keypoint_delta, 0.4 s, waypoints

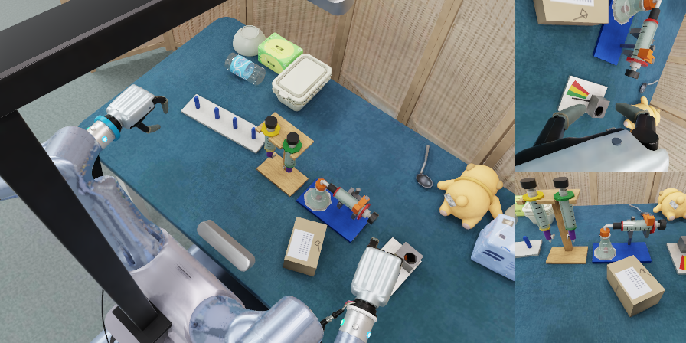R 258 1029 381, 23 80 55, 26 -59 76, 39, tips 3 69 132, 5 131 140, -7 87 84, -25 86 81, -44 91 80. L -246 996 746, 50 84 19, 45 -44 78, 33, tips -1 66 136, 1 122 144, 11 83 87, 29 84 82, 48 90 80. Camera 1196, 0 86 51, 100 0 0

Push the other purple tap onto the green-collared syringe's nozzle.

R549494465458510487487515494t500501500i500500500r500500500l500500500 L500500500503497505497503494t500501500i500500500r500500500l500500500
